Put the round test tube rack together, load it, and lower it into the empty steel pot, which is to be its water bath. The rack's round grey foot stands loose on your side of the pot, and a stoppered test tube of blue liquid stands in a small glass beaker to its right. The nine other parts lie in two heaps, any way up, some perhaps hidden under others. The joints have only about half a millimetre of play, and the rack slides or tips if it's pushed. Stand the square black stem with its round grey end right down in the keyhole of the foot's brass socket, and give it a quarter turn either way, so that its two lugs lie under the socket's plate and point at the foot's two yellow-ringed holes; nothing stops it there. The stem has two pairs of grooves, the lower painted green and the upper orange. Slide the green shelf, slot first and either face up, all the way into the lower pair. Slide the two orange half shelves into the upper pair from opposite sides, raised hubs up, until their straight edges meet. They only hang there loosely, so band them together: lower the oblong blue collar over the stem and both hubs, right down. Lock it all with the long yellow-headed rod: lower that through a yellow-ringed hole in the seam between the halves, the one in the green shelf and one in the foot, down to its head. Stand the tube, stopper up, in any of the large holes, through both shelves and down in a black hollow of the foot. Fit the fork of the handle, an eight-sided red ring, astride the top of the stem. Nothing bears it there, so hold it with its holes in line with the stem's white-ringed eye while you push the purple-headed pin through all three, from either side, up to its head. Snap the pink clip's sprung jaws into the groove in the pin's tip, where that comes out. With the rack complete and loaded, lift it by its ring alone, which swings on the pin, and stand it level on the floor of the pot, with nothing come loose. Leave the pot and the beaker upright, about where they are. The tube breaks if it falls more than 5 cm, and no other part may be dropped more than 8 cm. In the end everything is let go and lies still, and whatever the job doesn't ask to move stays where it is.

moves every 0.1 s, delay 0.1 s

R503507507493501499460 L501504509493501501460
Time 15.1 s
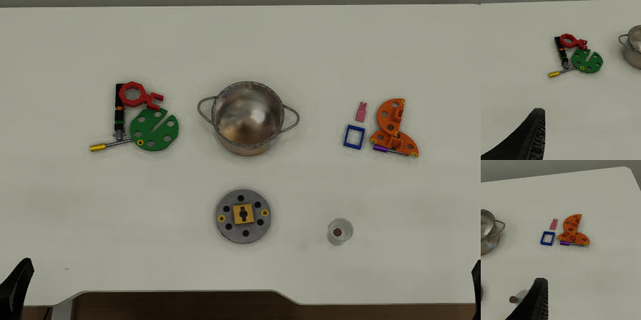C568 R577637278498551586599511496100 L431642280523552582597488480100

R505515513487503498460 L502508517485501503460
R511528526477505496460 L502515534477500505460
R517536537471507493474 L503518547473500507473
R522543549470508490486 L504523561475499508486
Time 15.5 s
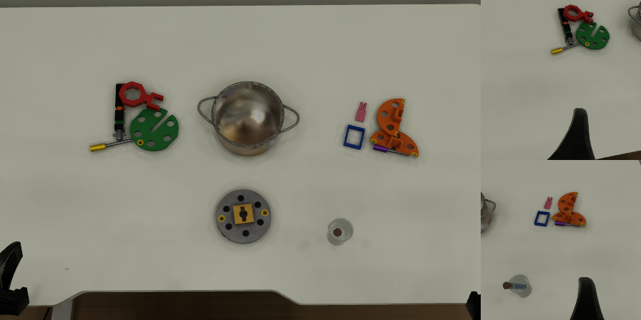C568 R578643282501565576599509492049 L432646285520568570598489482049

R524546556473508489500 L506526569478497510500
R523548561480505489500 L506531572485495511500
R521548563487502489500 L508534573490496510500
R514549563494497492500 L514537570496498508500
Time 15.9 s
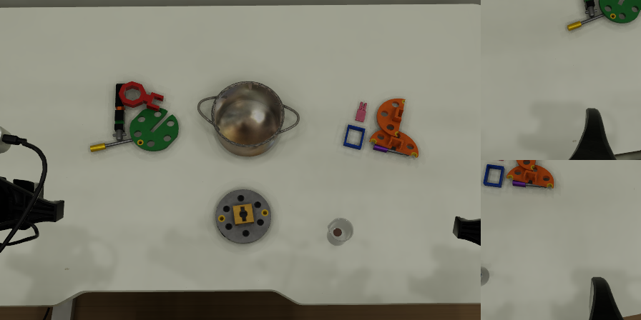C568 R585659299513585551599495484041 L434656306509587549599498486040

R507551563498494495500 L518539568500500507500
R496552560503490499500 L525544563502502505500
R487553557505487502500 L530544560504503502500
R481547550508486505500 L535545551505505499500
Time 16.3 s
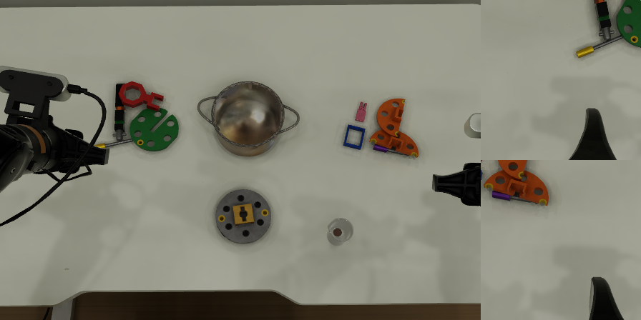C568 R587677318514587547599489491041 L440671326501589545599506486040

R477543543508486507500 L538544543505507497500
R479532533508488507500 L537538532504507495500
R482525526508490507500 L534532524502507494500
R488515520507493505500 L527523516501505494500
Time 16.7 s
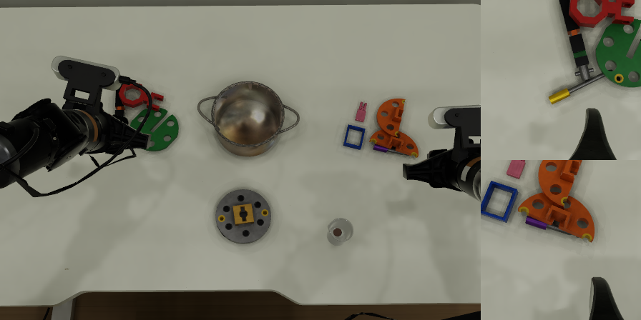C568 R581691330500584554600497504041 L450686338505588547598505480040

R491510515505495504500 L523518511501504495500
R495505510503497502500 L517513507501503496500
R498502506 L514509506501502497500
R500501504 L510505504501502498500
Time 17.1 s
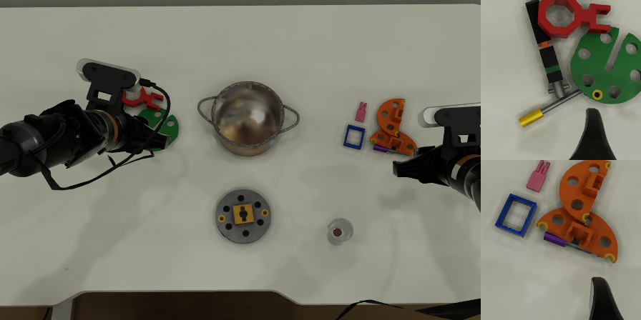C568 R578694334494582558600500509041 L456692341510588546597501476040

R501501504 L507502503
R501501504 L505500502
R501501503 L504500502
R501500503 L504500502
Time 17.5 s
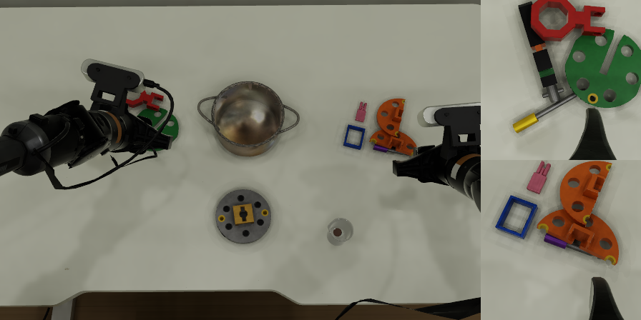C568 R578694334494581558600501509041 L457693342511588546597501475040

L504500502
L504500502
L503500501
hold
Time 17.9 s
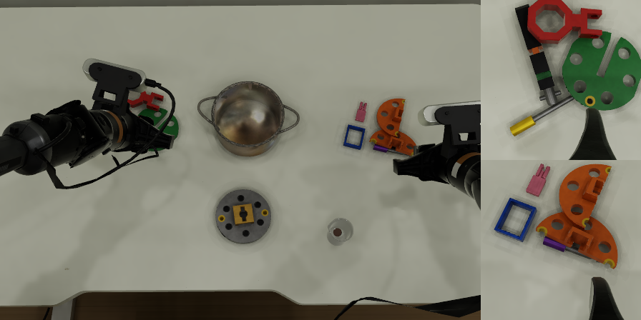C568 R578694335494581558600500510041 L458693342512588547597500474040

hold
hold
hold
L494501506499497501485
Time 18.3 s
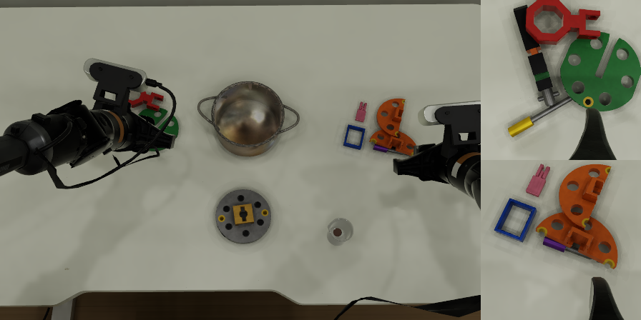C568 R578694335494581558600501510041 L458693342513587547597500474040

L489502512497495503485
L479507521492489506492
L470511525486485508500
L466516526479482507500
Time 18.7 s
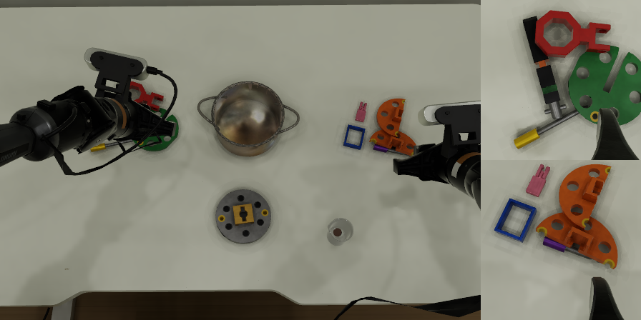C568 R578694335494581558600501510041 L457694348508589545598502480026

L466519524473481504500
L474522517471484500500
L482522509471487496500
L490521501477492494500
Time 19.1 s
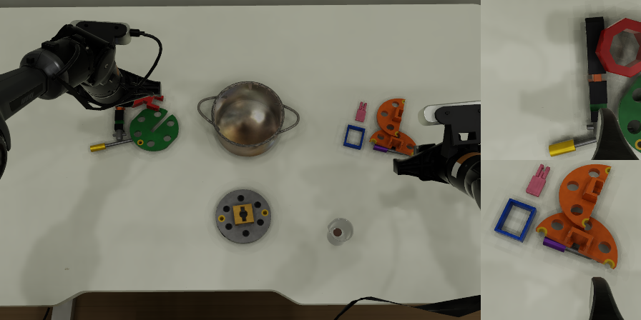C568 R578694335494581558600501510041 L448699358496597522600504500026

L496519496482495494500
L499516494489498496500
L499513494493499497500
L499508495496500499500
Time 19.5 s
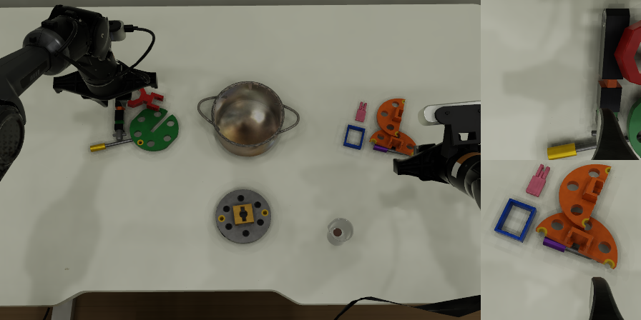C568 R578694335494581558600501510041 L447706359500600506600500505026

L498503495497500499500
L498500496
L498499497
L498499497
L498499497
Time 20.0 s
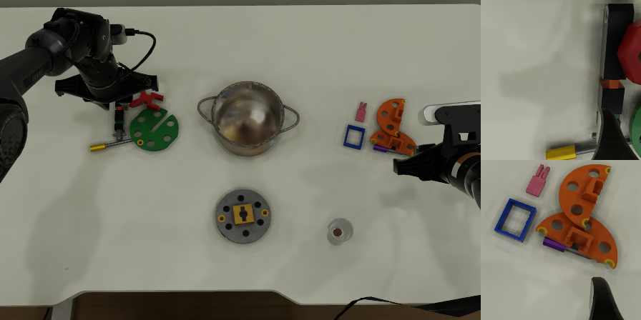C568 R578694335494581558600501510041 L447707359500600505600500505026

L498499497
L499499497
hold
hold
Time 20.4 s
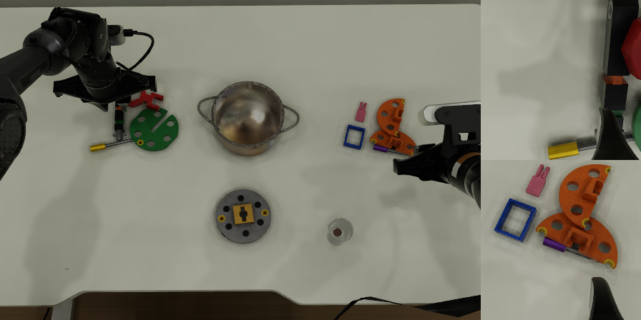C568 R578694335494581558600501510041 L446707358500600503600499505026

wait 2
L500505500
L500511499
L500519499499500501500
L500526498
L500527499
L500524501
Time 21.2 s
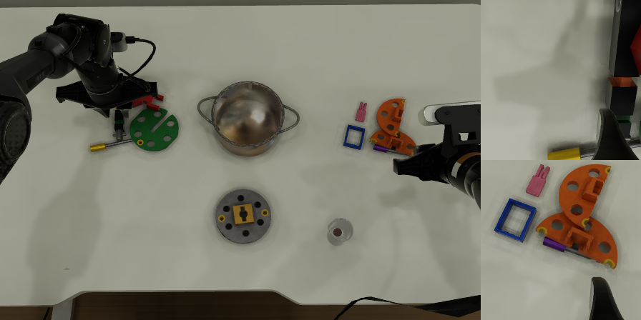C568 R578694335494581558600501510041 L446712357500600501600500505026

L500519502
L500516501
L499511501
L499507501
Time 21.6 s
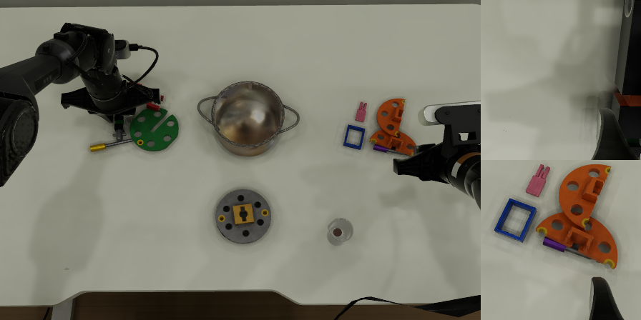C568 R578694335494581558600501510041 L446717357500600501600500505026

L499505500
L499504500
L499504500501499500494
L499505500501499500494
L499504500500499500488
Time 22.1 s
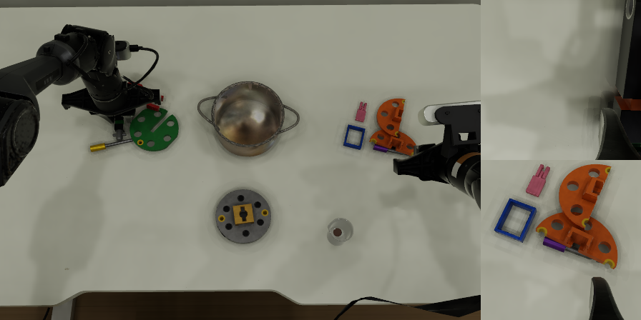C568 R578694335494581558600501510041 L446717357500600501600500505022

L499503500500499501488
L499501500500500501491
L500501500500500500494
L500501500500500500494
